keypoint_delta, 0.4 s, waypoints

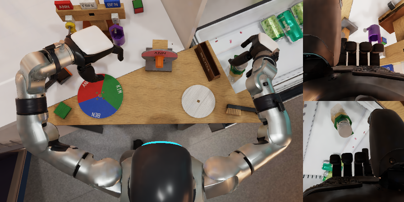R 314 849 335, -54 73 42, 63 1 78, 63, tips -67 60 190, -71 141 196, -56 85 122, -74 95 116, -93 101 109. L -121 701 232, 41 90 -14, -71 22 -67, 66, tips -25 -51 200, -26 -138 206, -29 -83 134, -49 -87 131, -70 -93 128. Camera 878, 0 98 18, 100 0 0

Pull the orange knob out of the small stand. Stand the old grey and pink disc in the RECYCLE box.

R471467507495489486456491474t500504499i500495499 L500498493515505541506489511t500497500i500502500
